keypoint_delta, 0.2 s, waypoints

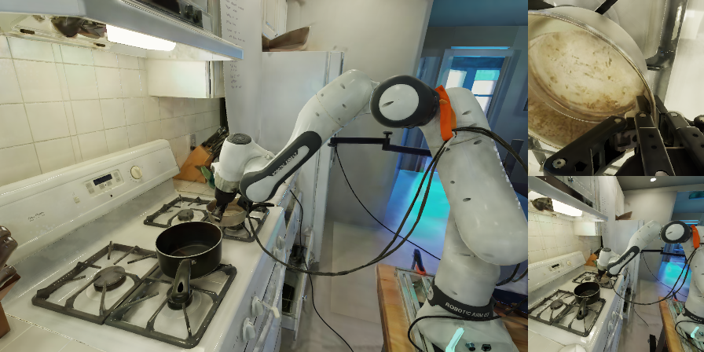R -144 461 825, -24 92 31, -25 24 -94, 4. Camera 520, 1 33 94, 100 -4 0

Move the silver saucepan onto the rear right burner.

R486468510492502493497499500
